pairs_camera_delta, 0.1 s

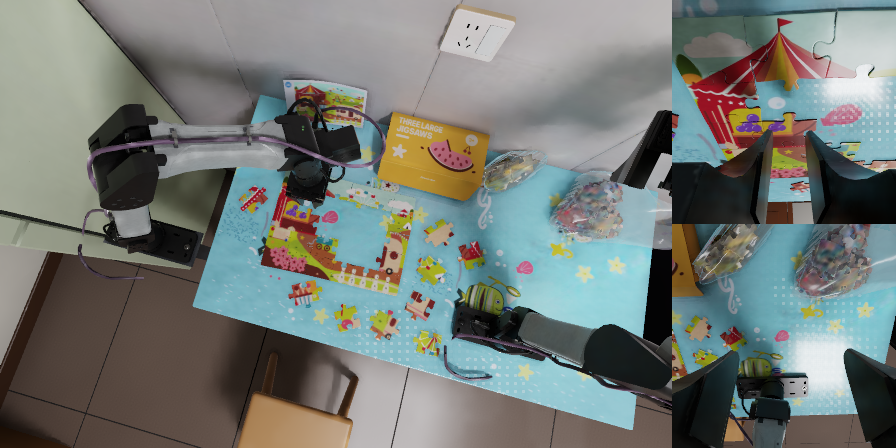R 470 -65 552, 12 -26 96, 96 26 -5, 86. L -60 -52 817, 4 17 98, 97 25 -8, 26. Camera 832, 0 -18 -98

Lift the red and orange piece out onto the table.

R: position x=+0 y=+0 z=+0 rotation rx=+0.0 ry=-0.1 rz=+0.1 grip=+1 | L: position x=+6 y=+3 z=+0 rotation rx=-0.4 ry=+0.3 rz=-1.7 grip=-1
